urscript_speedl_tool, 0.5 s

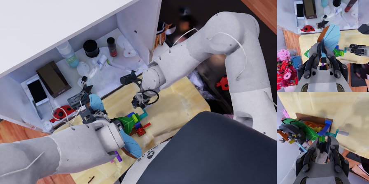R -8 1006 248, -34 91 -24, 75 42 51, 23. L -174 858 186, -31 79 53, 86 0 51, 7. Camera 1150, 0 95 30, 100 0 0

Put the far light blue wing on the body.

speedl(in_tool([0.000, 0.000, 0.000, 0.00, 0.00, 0.00]), a=5) # right
rq_move(206) # right
speedl(in_tool([-0.018, 0.062, 0.035, 0.03, 0.12, -0.02]), a=5) # left
rq_move(255) # left
